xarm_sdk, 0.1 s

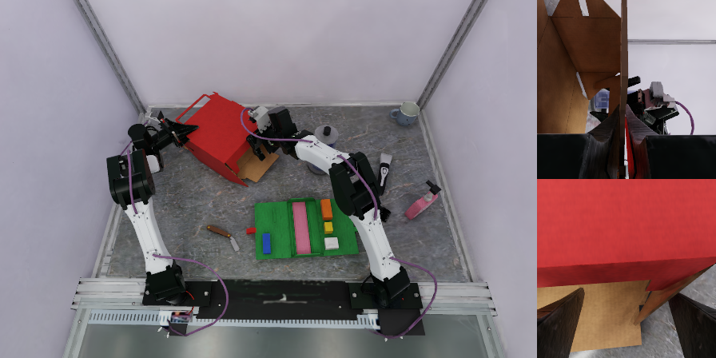R 512 61 63, 53 60 -60, 76 -65 3, 86. L 542 301 124, 68 -73 0, 0 1 100, 2. Camera -153 -5 970, 50 4 -87, 2 -100 -4
right.set_servo_cartesian([512.4, 61.4, 63.5, 177.6, -53.3, 51.3])
right.set_gripper_position(850)
left.set_servo_cartesian([542.2, 301.2, 123.7, 89.9, 0.3, 42.9])
left.set_gripper_position(24)

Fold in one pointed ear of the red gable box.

right.set_servo_cartesian([491.0, 67.1, 89.1, 180.0, -54.3, 52.3])
left.set_gripper_position(0)
